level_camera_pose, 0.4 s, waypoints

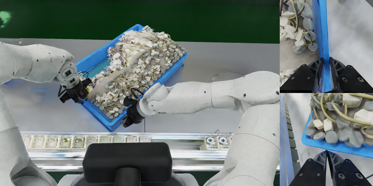R -44 789 350, -57 82 -1, 48 34 81, 0. L -238 759 448, 10 100 0, -72 7 -69, 14. Camera 850, 3 84 55, 100 -3 0
R489697338443582499548534581000 L441690362510600500428507431014

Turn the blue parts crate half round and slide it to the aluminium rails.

R489696338443582499548534581000 L440690362510600499428507431013
